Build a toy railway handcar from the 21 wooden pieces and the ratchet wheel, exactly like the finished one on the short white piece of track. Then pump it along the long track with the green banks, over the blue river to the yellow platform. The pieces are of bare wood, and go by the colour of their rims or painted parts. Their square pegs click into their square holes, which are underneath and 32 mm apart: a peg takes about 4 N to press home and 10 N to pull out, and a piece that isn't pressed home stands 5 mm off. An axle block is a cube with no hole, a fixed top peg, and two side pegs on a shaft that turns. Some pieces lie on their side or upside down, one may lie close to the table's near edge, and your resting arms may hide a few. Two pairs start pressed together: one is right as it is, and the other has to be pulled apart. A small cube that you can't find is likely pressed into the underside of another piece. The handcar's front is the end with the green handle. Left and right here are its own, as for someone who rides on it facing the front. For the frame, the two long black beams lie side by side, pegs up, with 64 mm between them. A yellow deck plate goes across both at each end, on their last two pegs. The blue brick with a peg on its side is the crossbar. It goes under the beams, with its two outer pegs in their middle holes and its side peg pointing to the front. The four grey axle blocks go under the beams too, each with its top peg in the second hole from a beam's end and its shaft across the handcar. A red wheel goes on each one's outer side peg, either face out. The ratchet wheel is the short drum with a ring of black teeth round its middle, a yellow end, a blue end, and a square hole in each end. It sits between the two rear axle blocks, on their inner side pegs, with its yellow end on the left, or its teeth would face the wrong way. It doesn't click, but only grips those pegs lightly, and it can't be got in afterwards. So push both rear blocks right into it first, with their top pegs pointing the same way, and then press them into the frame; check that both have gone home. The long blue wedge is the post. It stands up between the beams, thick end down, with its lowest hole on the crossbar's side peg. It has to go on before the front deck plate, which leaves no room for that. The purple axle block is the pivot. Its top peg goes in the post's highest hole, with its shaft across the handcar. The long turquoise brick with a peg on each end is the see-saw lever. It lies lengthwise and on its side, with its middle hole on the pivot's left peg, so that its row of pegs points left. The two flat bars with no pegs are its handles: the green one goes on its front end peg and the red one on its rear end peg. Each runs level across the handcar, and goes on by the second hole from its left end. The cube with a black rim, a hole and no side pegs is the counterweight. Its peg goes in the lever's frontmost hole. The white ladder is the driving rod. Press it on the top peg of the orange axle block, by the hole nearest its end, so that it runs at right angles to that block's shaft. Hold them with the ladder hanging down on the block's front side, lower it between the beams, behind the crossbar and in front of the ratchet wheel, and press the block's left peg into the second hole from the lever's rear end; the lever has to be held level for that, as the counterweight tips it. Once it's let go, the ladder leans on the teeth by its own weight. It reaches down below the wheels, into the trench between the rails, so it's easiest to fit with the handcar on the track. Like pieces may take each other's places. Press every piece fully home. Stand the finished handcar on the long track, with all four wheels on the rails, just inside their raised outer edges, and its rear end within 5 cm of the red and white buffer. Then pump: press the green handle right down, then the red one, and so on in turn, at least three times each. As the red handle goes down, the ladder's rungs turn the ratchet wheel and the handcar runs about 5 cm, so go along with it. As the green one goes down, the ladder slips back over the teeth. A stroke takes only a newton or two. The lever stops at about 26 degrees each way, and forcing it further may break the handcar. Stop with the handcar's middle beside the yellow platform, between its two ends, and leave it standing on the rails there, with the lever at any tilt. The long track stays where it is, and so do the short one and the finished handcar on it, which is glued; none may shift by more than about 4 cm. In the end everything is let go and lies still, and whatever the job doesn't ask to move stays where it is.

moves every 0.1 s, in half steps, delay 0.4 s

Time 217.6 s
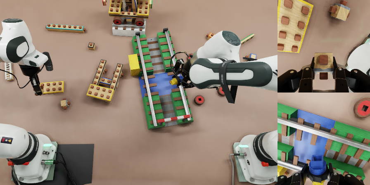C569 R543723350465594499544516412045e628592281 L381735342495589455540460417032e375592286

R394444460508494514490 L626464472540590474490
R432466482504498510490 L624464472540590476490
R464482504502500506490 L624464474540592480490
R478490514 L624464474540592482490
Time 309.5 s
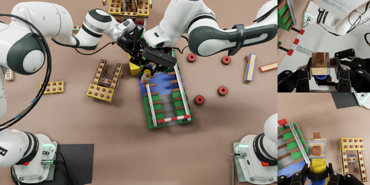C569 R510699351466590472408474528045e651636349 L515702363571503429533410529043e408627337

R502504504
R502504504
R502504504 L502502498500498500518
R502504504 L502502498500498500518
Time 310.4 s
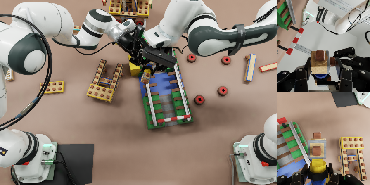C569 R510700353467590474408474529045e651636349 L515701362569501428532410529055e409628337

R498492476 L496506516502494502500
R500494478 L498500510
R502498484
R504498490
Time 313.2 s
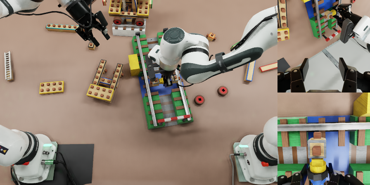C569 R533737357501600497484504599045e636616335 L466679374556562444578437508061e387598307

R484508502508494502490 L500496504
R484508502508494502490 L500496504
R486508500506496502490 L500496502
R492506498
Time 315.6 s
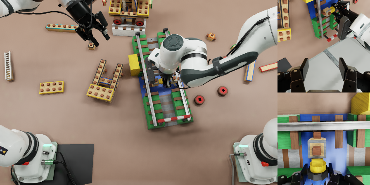C569 R533743359501600502484498599045e634617336 L466679375554563445579439507061e388598307

R492506494
R494504498
R496502502
R496498504
R498498504
R498498504
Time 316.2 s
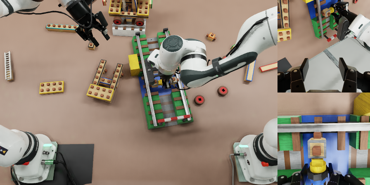C569 R532744358501600501483499599045e633617336 L466679375554563445579439507061e388598307

hold
hold
hold
hold
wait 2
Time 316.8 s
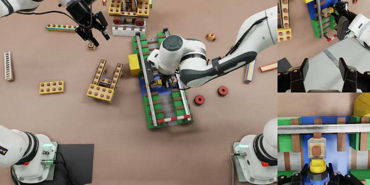C569 R532744358500600500484500599045e634618337 L466679375554563445579439507061e388598307

R502500500500498500516
R502500500500498500516
R502500500500498500516
R502500500500498500510
hold
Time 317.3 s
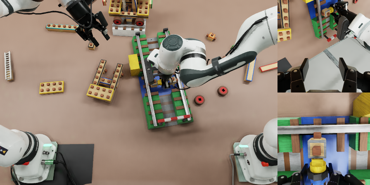C569 R532744359500600500484500599045e634618337 L466679375554563445579439507061e388598307

hold
hold
hold
hold
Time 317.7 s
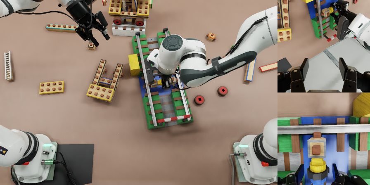C569 R532744359500600500484500599060e634618337 L466679375554563445579439507061e388598307

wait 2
R502480498 L470500504502496510500
R504460496 L440498506504492518500
R504446496500502498500 L424494506506488522500
R488440494500506500500 L412486504508484524500
R470442490500510502500 L404484500510482526500
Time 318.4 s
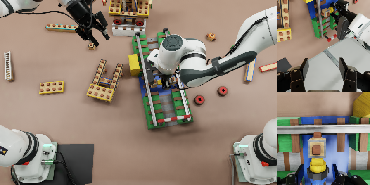C569 R532744359500600500483500599060e634618337 L465679375554563445579439507061e387597307

R460446488500512502500 L406486492508482524500
R442460482500516502500 L408488488510482522500
R426472478502520502500 L408494486510482522500
R410480474502522504500 L408496488510482522500
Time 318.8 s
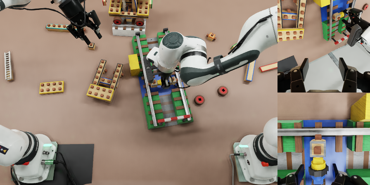C569 R530739358498600501483499598060e635617337 L455680378548571448586449510061e386597305

R430488478500520502500 L436498488510486514500
R426492482500520504527 L438498488510484514500
R422494484498522506527 L434502490512484516500
R410496484498524508525 L420502492512482520500
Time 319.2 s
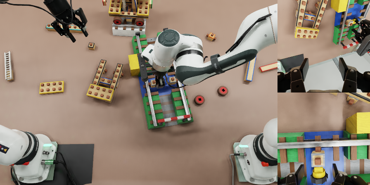C569 R521734357495600502486498599060e632617336 L441678379541579454591461515061e382594300

R424498486496520506511 L440500490510486512500
R416500482494520508500 L436498490512484512500
R410500482494520510500e440522496 L432500490514482514500
R400500480494522510500e434526496 L420500492514480518500
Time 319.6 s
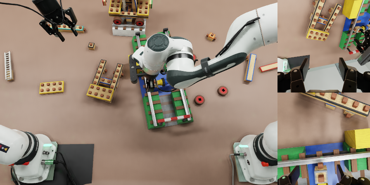C569 R511732355493600504493495600082e624618335 L430678380535584459593470519061e379593295

R420500482496518508500 L440498488512486512500
R414498478494520510500 L438498488512486510500
R410496478494522510500 L434500490514484512500
R398496480494524512500 L422502492516482516500
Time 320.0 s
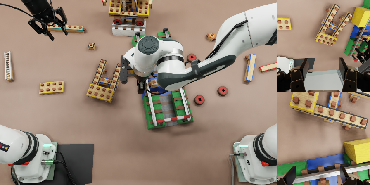C569 R500732353490599505499495600087e617621335 L419678381530589465594478525061e377592291

R418498484494518510500 L442502490514486512500
R412500482494518510500 L468502486510490504500
R408500482494520512500 L492502484508494500500
R396500482496522512500 L500506486506498498500
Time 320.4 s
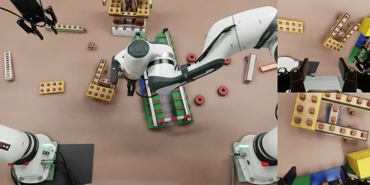C569 R489732351487599506506494600087e609624334 L409677382524592470594485531061e375592286

R416500486496518510500 L502506486
R410500486496518510500 L502506488
R412500488498518510500 L502504488
R414498492498518510500 L502500488
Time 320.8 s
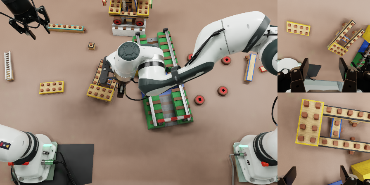C569 R478731348483598506512496599087e602628334 L403677382522594474593488535061e374591283

R418498492498518510500 L502498492
R436498494498514508500 L502498496
R450508498498512506500
R462516500500510504500 L500500504
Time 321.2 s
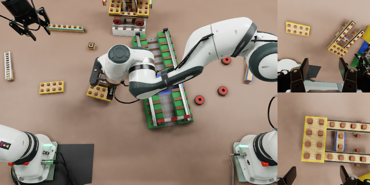C569 R467731346479598506518498598087e595632332 L403678381522594476593487536061e373591281

R470520502500510502500 L500502506
R472520500500510502500 L500502506
R472516500500508502500 L500502506
R472512500500508504500 L500502506
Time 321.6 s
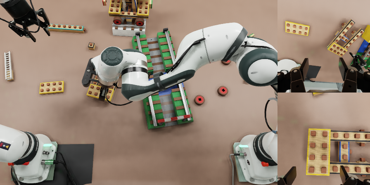C569 R459732345477597506521499598087e590637330 L403677380523595477593486535061e372591279

R472512500500508504500 L500502506
R472510500500508504500 L500502506
R474506498500508504500 L500502506
R476500498500508504500 L500502506
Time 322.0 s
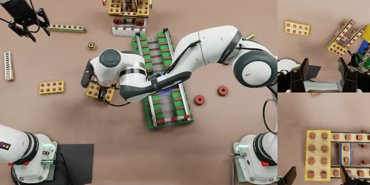C569 R457736345477597506523499597087e588640330 L403677380523595477593486535061e372591279

R480498498500508504500 L500502506
R482494498502506504500 L500500504
R484494498502506504500 L500498504
R484494498502506504500 L500496504
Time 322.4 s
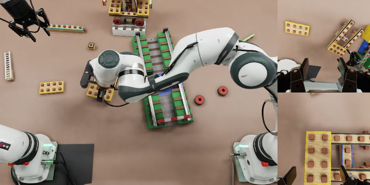C569 R456738345477597506523500597087e587642330 L403677380523595477593486535061e372591279

R486496498500506504500 L500496502
R488498498
R494500500e494496492
hold
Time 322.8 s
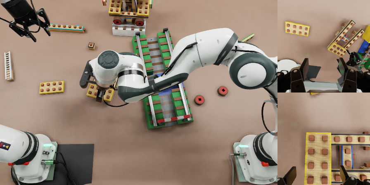C569 R455738345476597506524500597087e586642330 L403678380523595477593487535061e372591279

L500500496
R504498498 L500500496
R504494496 L500500496
R504494496
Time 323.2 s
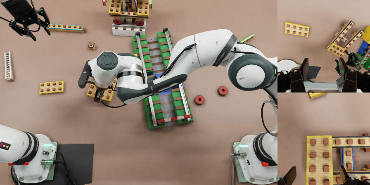C569 R453737345475597507526499597087e585642329 L403678381523595477593486535061e373591280

R504494496
R504496498
R504496500
R504496500
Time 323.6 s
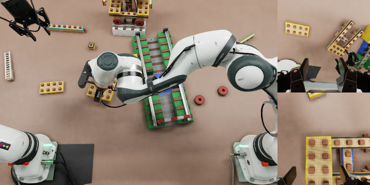C569 R453738345475596507526500596087e585642329 L403678381523595477593487535061e373591280

R504496502
R504496502
R504498500
R504500500
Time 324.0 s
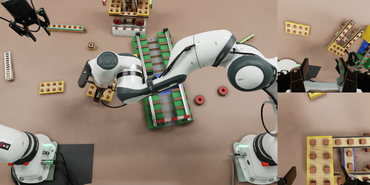C569 R453738345475597506527501596087e585642329 L403678380523594476593487535061e373591280

R506502498
R506502498
R504502498
R500518500
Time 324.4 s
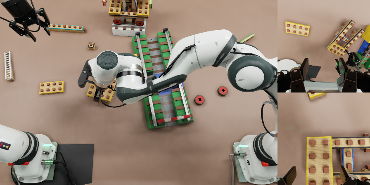C569 R453737345475597507527500596087e585642329 L403678380523594476593487535061e373591280

R498532500
R496532500
R490538498
R484538498
R480542498
R478536498
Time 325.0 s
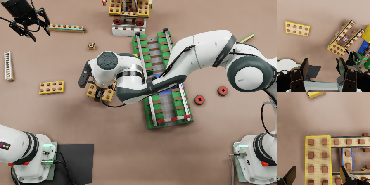C569 R454739346476597508526499596087e584642328 L403678380523594476593487535061e373591280

R476534500
R474532502
R472532504
R472528504
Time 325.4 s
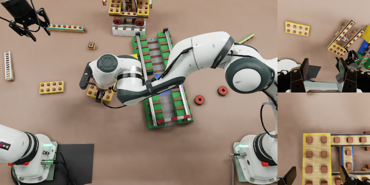C569 R455742346477597508526498597087e584643328 L403678380523594476593487535061e373591280

R472528504
R472528504
R472526504
R472524504
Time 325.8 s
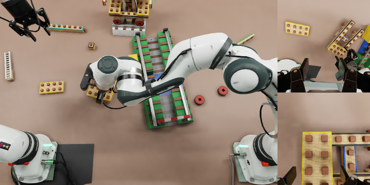C569 R455745345477597508526498597087e583644328 L403678380523594476593487535061e373591280

R474522504
R474520504
R476518506
R476518506
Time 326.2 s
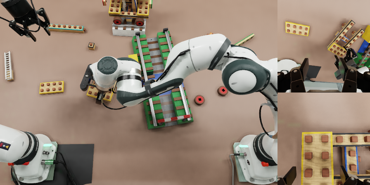C569 R454746345477597507526499597087e582645328 L403678380523594476593487535061e373591280

R476516506
R478516504
R484514504
R490508502
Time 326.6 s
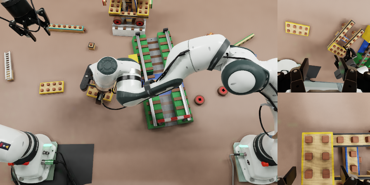C569 R454747345477597507526499597087e582646328 L403678380523594476593487535061e373591280

R494500500
R498494498
R502492498
R506494498
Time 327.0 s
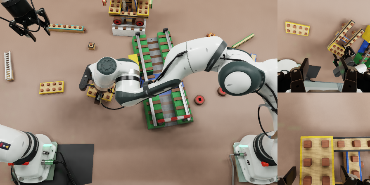C569 R451749346476597507526500596087e581649328 L403678380523594476593487535061e373591280

R508496500
R510498502
R510498502
R510498502
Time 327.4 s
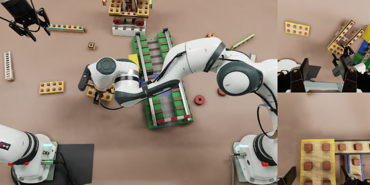C569 R450749346474596507526500597087e580651328 L403678380523594476593487535061e373591280

R510498502
R510498500
R508498500
R508498498502500496460
R506498496502498498460
R504496496502498498460
R504496498502500498460
R504496500500500500460
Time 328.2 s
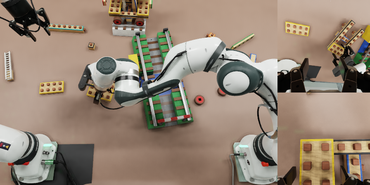C569 R450749346475597507526500596086e580651328 L403678380523594476593487535061e373591280

R502496500500500500460
R502496500500500500460
hold
R500496502
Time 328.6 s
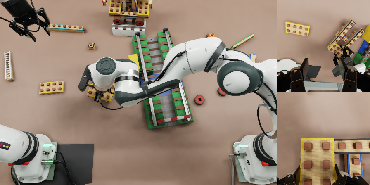C569 R451749346475597507526500597064e580650328 L403678380523594476593487535061e373591280

R500496502
R498496504
R498498502
hold
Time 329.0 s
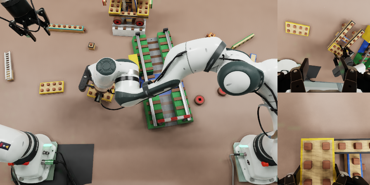C569 R451749345476597507525500597064e581650328 L403678380523594476593487535061e373591280

hold
hold
R500470500
R502440500
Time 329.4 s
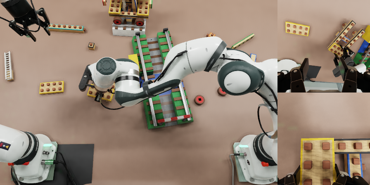C569 R451749346476597507526499597064e581649328 L403678380523594476593487535061e373591280

R514406502500498500490
R530382498
R558368500498494498490
R580362500498492496490
R606370504498488496490
R624380506498484496490
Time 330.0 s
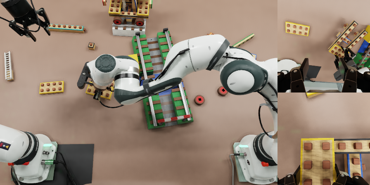C569 R451741347475596508526499597064e583646328 L403678380523594476593487535061e373591280

R626414506498482498490
R622442504498482498490e608408492
R612464504498482500490e598422486
R578474500500484502490
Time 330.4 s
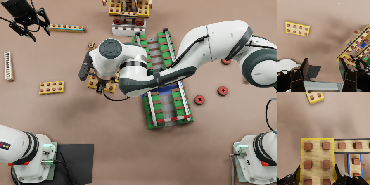C569 R460721348475597507523499597064e593632329 L403678380523594476593487535061e373591280

R572476500500484504490
R570476502500482506490
R576474504498482508490
R560472508500484508490
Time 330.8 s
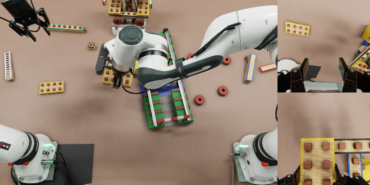C569 R478713350478597504515499599064e608619329 L403678380523594476593487535061e373591280

R564470512500484508490
R564468512502484510490
R570466510502482510490
R554464512502486510490
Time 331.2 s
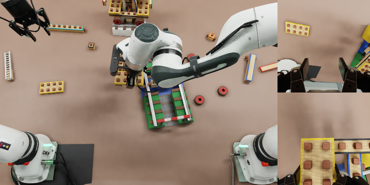C569 R492714350479598501507500600064e618613328 L403678380523594476593487535061e373591280

R556464516502486510490
R556462518502486512490
R562460518504484512490e574472466
R546458520504488512490e562476468
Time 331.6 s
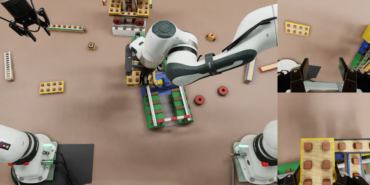C569 R505714351480598498499501600064e628610327 L403678380523594476593487535061e373591280

R548462522504490512490
R548466524506490512490
R552468524506490514490
R534464526506492514490
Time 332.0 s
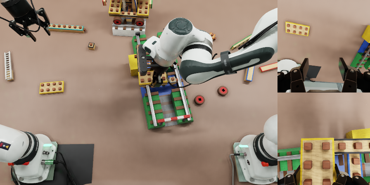C569 R518715351480598495492503600064e639607325 L403678380523594476593487535061e373591280

R512488526506494516490
R486504524506494516490
R470514524506494516490
R464514526508494516490
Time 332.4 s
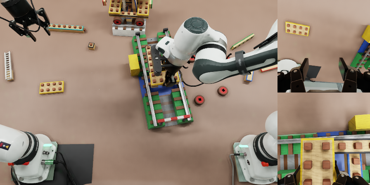C569 R531717351482598494487504599064e648606323 L403678380523594476593487535061e373591280

R460506530510496516490
R454498532510496516490
R452490532510496514490
R450486534510496514490
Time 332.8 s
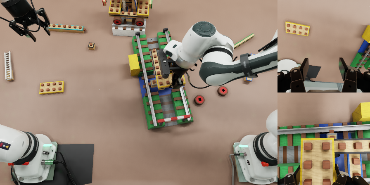C569 R538724351481598492486505599064e651606322 L403678380523594476593487535061e373591280

R448482532510496514490
R448480532510496514490
R450480532510498512490
R450482532510498512490
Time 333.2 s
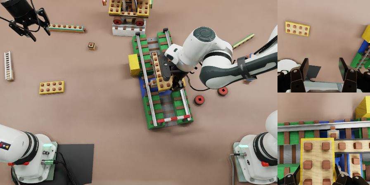C569 R539730351480598492486505599064e650607324 L403678380523594476593487535061e373591280

R452480532510498512490
R454478532510498512490
R456472532510500512490
R456470532508500512490
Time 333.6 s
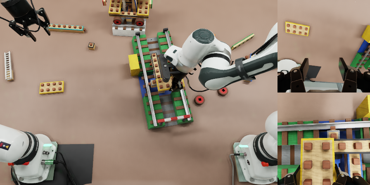C569 R538732351480598492485505599064e648607325 L403678380523594476593487535061e373591280

R456470530508500510490
R456470528508500510490
R458470528508500510490
R466474524506500508490
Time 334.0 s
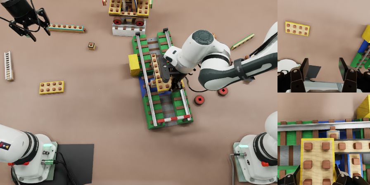C569 R538733351479598492484504599064e648608325 L403678380523594476593487535061e373591280

R480482516
R492492508
hold
R504502496
